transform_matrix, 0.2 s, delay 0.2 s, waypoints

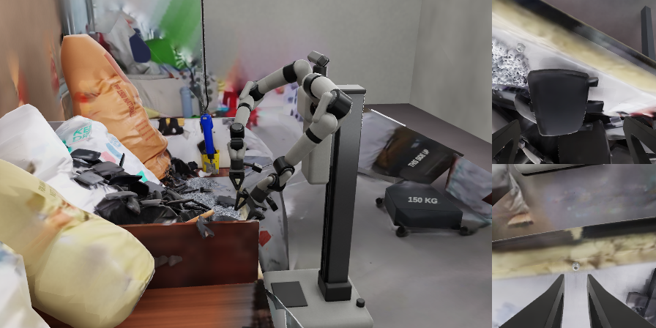R 333 9 33, -2 0 -100, 15 99 0, 19. L 352 351 60, 58 -6 -81, -30 91 -28, 89. Camera 515 1853 816, -11 -93 -34, -99 12 0
right matrix: -0.988 0.151 -0.016 0.333 0.151 0.989 0.005 0.009 0.016 0.002 -1.000 0.033; gripper: 0.019
left matrix: -0.754 -0.304 0.582 0.352 -0.410 0.910 -0.056 0.351 -0.513 -0.281 -0.811 0.060; gripper: 0.089

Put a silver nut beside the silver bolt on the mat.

right matrix: -0.996 0.091 -0.007 0.332 0.091 0.996 -0.004 0.011 0.006 -0.004 -1.000 0.029; gripper: 0.020
left matrix: -0.752 -0.296 0.590 0.352 -0.405 0.912 -0.059 0.351 -0.520 -0.284 -0.805 0.061
